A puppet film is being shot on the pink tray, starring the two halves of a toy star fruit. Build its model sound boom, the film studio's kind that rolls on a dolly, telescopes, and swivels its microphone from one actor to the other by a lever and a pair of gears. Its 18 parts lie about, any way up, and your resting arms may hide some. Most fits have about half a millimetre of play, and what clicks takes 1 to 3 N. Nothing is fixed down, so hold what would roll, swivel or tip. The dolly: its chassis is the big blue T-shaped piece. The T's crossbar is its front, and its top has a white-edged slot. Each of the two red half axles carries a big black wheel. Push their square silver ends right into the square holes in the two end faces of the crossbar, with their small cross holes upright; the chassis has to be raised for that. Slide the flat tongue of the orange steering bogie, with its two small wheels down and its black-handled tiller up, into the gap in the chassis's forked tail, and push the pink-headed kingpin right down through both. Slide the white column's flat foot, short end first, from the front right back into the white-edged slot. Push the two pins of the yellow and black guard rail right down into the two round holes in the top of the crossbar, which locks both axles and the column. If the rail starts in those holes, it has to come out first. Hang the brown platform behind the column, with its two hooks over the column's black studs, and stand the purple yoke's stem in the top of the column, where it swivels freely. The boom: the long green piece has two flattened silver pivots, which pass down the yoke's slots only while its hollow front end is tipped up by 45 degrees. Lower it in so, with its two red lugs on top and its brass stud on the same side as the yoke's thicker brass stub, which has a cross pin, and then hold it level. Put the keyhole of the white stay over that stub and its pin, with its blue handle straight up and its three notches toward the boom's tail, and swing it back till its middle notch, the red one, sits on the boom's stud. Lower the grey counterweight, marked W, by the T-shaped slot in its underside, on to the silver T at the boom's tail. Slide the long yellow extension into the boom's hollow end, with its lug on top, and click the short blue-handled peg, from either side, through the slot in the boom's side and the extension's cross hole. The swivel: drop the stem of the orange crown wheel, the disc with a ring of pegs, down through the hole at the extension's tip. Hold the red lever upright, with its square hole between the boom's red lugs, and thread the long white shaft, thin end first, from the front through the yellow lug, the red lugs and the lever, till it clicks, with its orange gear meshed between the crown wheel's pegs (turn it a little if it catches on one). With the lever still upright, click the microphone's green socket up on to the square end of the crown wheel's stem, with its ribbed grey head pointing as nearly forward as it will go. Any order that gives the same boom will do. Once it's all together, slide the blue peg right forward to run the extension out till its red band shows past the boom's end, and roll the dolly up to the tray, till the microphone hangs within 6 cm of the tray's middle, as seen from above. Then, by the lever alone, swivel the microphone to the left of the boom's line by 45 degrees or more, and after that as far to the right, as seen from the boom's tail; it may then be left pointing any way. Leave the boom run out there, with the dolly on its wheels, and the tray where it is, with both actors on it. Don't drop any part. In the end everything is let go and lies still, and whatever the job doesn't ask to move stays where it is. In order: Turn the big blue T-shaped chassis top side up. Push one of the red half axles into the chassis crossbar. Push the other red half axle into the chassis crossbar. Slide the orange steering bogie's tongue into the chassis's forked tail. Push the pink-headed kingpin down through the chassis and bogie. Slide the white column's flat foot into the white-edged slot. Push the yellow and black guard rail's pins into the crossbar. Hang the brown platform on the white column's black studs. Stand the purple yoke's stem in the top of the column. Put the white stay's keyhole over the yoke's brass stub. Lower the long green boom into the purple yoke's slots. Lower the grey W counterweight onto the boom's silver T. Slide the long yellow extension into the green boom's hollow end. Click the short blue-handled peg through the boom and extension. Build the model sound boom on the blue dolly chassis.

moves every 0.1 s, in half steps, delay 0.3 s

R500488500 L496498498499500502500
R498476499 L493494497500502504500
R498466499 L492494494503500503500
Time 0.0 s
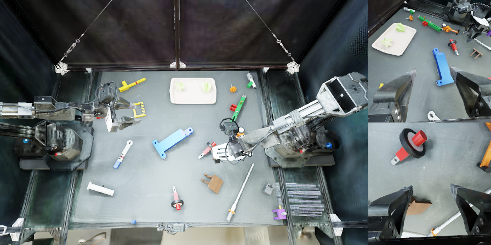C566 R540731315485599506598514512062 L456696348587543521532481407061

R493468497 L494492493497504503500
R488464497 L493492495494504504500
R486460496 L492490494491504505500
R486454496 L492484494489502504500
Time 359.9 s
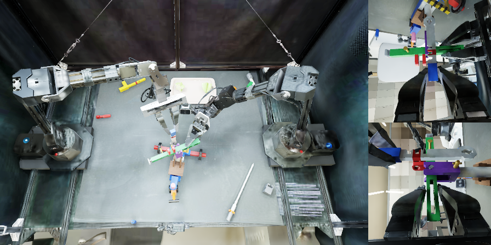C566 R500697316441500419499600501018 L490684323528571436591501541017

L499494497
R501504503 L497496501
L499496502
L500496500
hold
R501504503
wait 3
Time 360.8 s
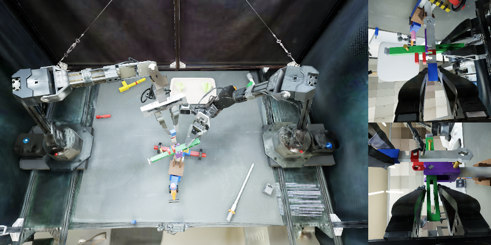C566 R500697316441500419499600501018 L490683322529571436591501541017

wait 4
L501498498
L502498496500502500490
L502498494
L502500494
R501502503 L501502492
L501504492
L501504492
L503506493
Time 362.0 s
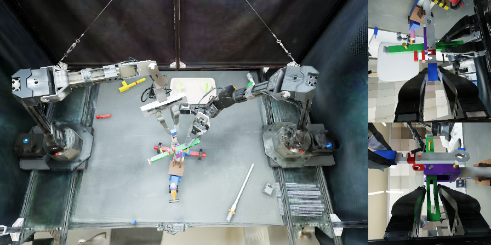C566 R500697316441500419499600501018 L490682322529571436591500541017

L502504494
L502506494
L502504494
R502504501 L502506494
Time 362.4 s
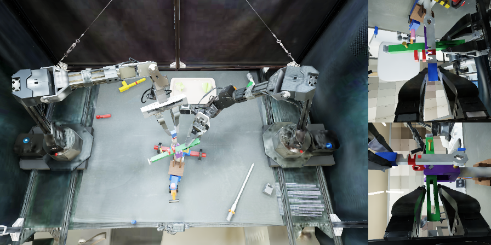C566 R500697316441500419499600501018 L490682321529571436591500541017

L503506493
R501504503 L503506493
L505506489
L506506487
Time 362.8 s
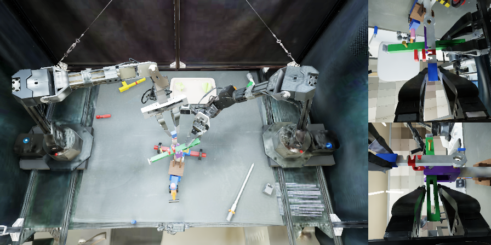C566 R500697316441500419499600501018 L491682321529571436591500541017

L508506482
L507506479
L507506479
L507504483
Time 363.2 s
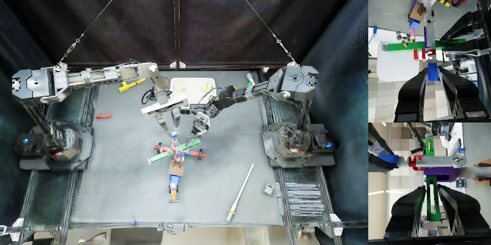C566 R500697316441500419499600501018 L491682320529571436591500541017

L506504485
L505502485
R501502503 L505504485
L506504487
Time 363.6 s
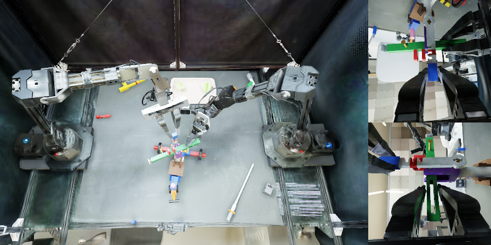C566 R500697316441500419499600501018 L491682319529572437591500541017

L506502487
L503504493
hold
L500504504
L499502506
R501502503 L498502504
